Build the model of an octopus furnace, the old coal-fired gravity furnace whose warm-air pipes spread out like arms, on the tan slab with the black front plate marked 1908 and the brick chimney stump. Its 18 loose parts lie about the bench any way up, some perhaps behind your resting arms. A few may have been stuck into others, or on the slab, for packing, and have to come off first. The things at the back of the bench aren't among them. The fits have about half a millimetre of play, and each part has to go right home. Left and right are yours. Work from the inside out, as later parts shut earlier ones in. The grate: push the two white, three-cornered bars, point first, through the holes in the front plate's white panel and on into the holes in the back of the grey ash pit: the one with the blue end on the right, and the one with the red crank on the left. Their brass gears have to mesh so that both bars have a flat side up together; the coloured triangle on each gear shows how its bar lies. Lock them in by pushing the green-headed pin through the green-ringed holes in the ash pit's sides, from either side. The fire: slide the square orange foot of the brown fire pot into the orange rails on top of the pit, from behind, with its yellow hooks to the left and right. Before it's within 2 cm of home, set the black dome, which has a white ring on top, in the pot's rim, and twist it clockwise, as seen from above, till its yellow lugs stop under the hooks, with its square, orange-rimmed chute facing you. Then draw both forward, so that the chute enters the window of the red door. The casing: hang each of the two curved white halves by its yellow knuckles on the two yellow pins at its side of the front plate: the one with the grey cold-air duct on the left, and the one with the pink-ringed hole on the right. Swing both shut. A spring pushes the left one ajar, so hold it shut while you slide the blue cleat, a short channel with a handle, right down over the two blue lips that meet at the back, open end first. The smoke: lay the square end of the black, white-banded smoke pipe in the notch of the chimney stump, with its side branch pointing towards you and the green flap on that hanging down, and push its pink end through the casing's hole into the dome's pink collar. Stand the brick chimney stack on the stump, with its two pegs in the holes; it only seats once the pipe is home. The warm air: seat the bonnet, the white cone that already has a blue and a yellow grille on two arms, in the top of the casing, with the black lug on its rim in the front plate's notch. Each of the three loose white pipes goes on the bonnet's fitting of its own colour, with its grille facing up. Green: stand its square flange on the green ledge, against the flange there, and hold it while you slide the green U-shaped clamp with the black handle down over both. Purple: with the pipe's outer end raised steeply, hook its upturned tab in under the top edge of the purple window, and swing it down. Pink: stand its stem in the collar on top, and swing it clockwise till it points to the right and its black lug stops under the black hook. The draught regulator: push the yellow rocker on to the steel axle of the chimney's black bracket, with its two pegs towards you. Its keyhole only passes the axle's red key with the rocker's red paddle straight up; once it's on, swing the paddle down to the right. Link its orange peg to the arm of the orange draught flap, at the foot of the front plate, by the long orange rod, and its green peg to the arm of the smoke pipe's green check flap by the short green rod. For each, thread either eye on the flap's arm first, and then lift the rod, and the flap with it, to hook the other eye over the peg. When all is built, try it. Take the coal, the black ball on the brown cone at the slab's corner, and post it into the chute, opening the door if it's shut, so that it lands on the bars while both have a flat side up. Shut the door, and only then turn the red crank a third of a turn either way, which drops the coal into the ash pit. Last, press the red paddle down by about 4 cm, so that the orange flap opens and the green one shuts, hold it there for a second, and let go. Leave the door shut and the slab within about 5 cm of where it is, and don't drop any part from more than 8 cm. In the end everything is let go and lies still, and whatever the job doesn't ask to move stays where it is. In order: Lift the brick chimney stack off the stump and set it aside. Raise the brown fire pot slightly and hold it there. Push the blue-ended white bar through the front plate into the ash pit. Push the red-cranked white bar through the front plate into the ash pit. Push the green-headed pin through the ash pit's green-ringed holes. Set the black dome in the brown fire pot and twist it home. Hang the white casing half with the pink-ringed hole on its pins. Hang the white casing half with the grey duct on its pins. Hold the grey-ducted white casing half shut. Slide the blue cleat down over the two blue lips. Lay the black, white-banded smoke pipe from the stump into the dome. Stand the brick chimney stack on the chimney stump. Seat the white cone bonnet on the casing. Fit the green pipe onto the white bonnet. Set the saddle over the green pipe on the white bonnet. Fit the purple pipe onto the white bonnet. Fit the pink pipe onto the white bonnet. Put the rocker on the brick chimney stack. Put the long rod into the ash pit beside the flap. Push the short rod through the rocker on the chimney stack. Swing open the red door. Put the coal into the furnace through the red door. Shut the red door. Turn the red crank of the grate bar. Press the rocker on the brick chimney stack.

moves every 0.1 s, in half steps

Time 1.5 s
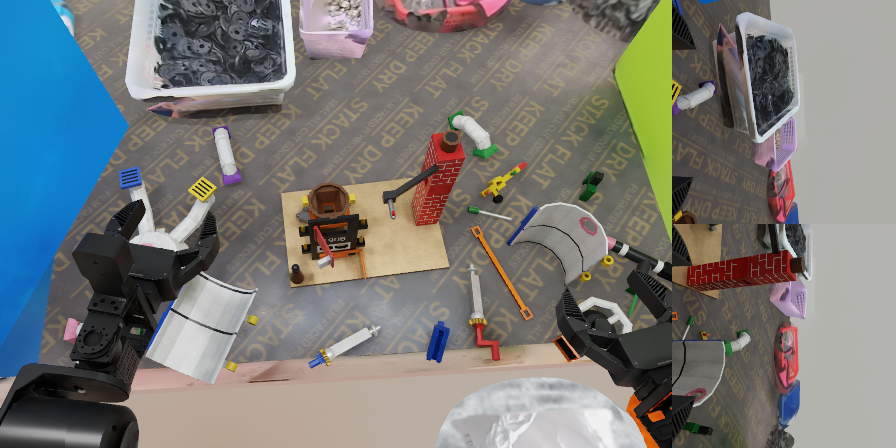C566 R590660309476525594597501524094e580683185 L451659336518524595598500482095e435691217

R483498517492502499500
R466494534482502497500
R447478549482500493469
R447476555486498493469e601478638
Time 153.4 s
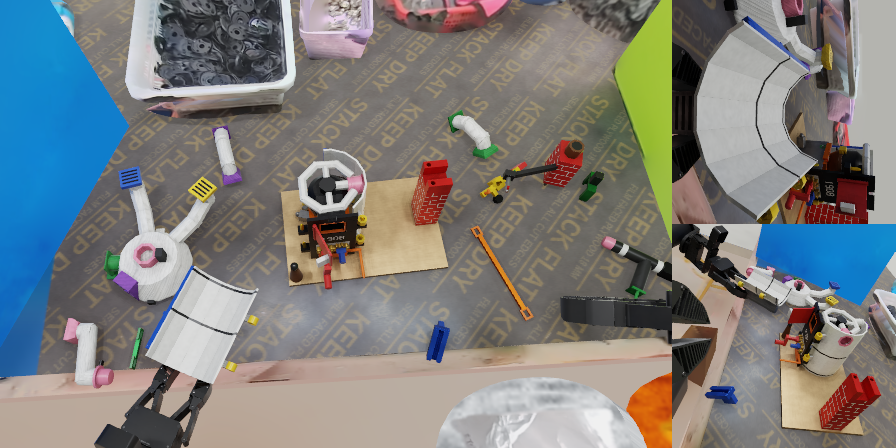C566 R572646291423559523564572528012e637611208 L448713289535526590593501464036e420658158

hold
hold
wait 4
L494476500500502502490
L488452503498502502490
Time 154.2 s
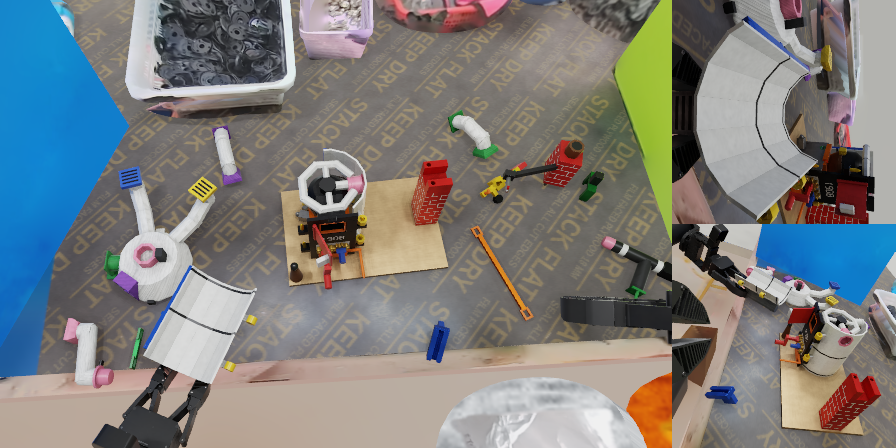C566 R572646291423559523564572528012e637611208 L448712289535527590593501464036e420658157

L463428510495506508490
L441418516491510515490
L434418526487514523490
L442426534484516527490
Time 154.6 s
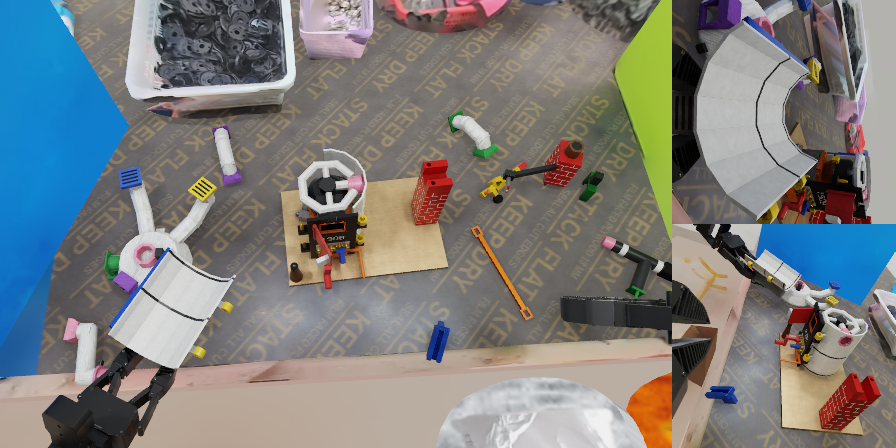C566 R572646291423559523564572528012e637611208 L436697292538540583590506457036e407648159

L471440546484518529490
L497450552486520529490
L512454557486520527490e399490615
L514456559486518529490e398480639
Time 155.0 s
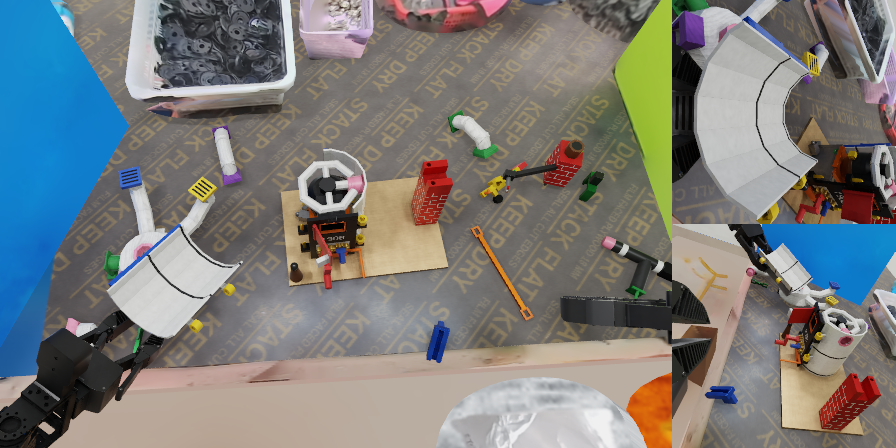C566 R572646291423559523564572528012e637611208 L435690300539557573583514446036e391645173

L516458559484520529490
L516456561484520529490
L508456566486518529490
L508458564486518529490
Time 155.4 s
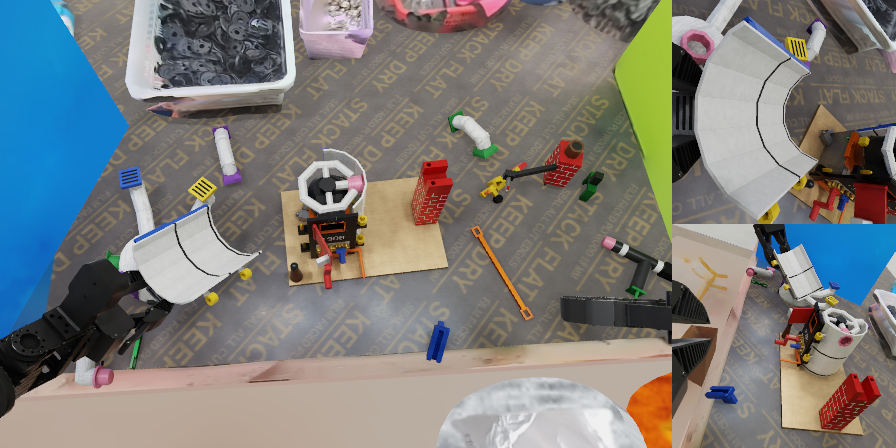C566 R572646291423559523564572528012e637611208 L439684310535573558571520432036e374635207

L508464560484516527490
L508466562482516529490
L512468561482516529490
L516470561482516527490e560380620
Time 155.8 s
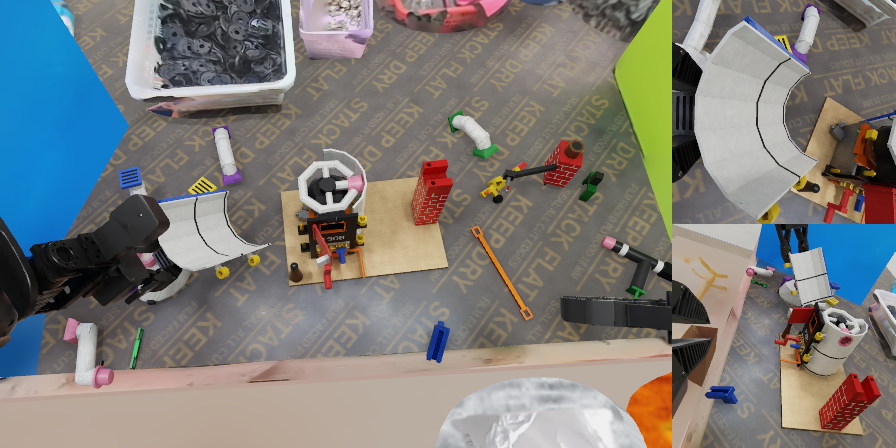C566 R572646291423559523564572528012e637611208 L442678320526586543557522421036e376604236

L520472559482516527490e573406610
L524474559482518527490
L526474559482518527490
L522474561484516527490
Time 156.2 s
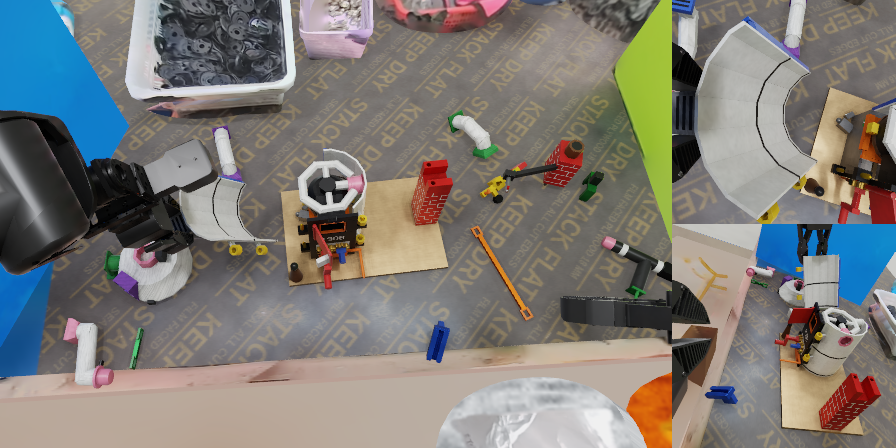C566 R572646291423559523564572528012e637611208 L447673332511596525539519410036e395585258

L524474561484516527490
L522474559482516527490
L524478559482514527490
L526480559484514527490
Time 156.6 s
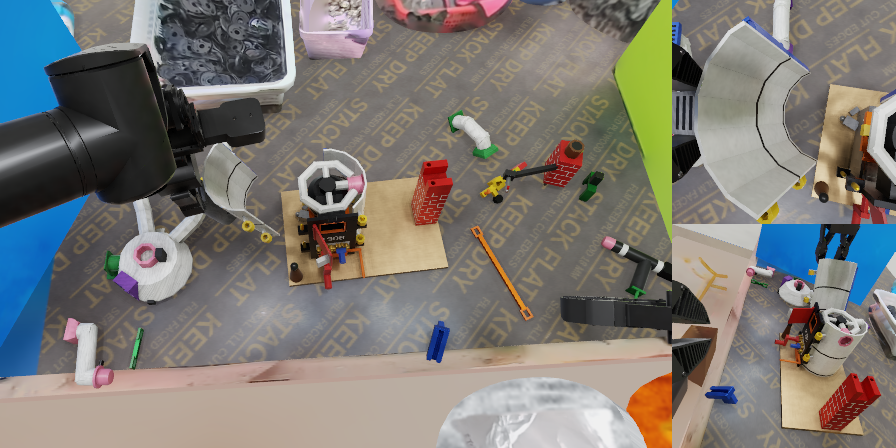C566 R572646291423559523564572528012e637611208 L452668341497599512527512404036e415577270

L541496548485514523490
L550512537487512521490
L550518525489510517490e581536541
L541518519493506512490e556540533
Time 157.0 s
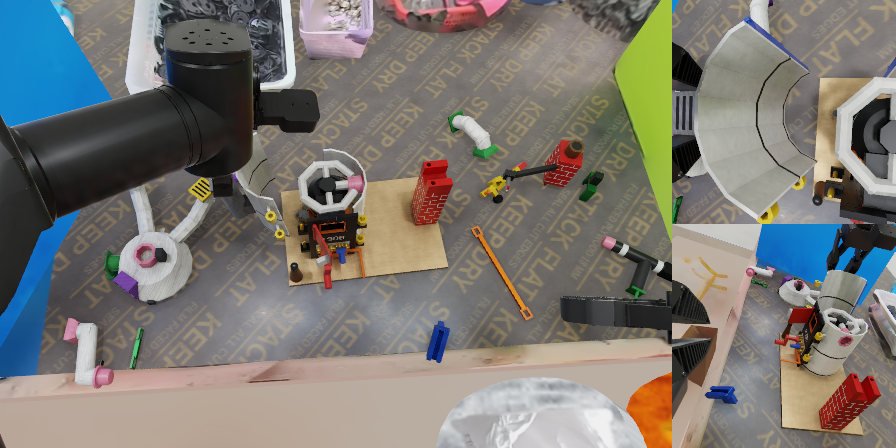C566 R572646291423559523564572528012e637611208 L462670349481598502515505401036e437580280

L537518512494504506490
L535514508496504504490
L525508508498502504490
L519508509498502504490
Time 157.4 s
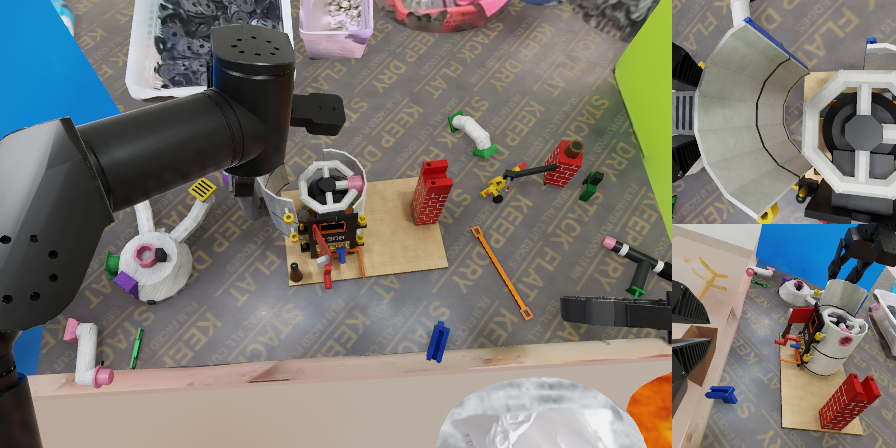C566 R572646291423559523564572528012e637611208 L468672350478598499513502401036e444585283

L512508507498502504490e511526511
L510506505e503528512
L516506503498500500490
L516504505498502502490
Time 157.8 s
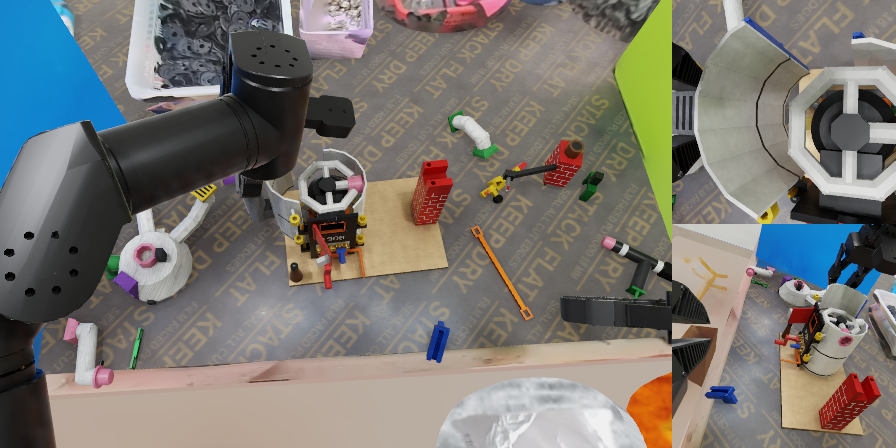C566 R572646291423559523564572528012e637611208 L470674350476597498512501401036e446589285

L514504507
L506504504e504516506
Le496512504
hold
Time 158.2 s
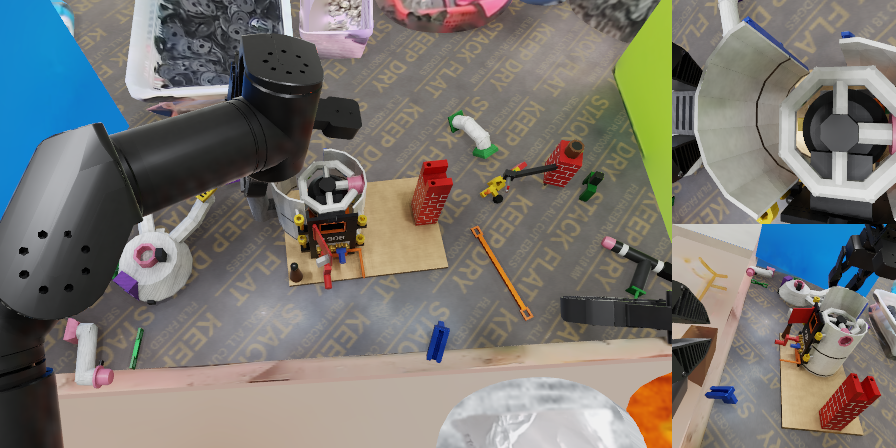C566 R572646291423559523564572528012e637611208 L472675351475597498511501401036e447591285

hold
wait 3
L500502504
L502506504
L504510504
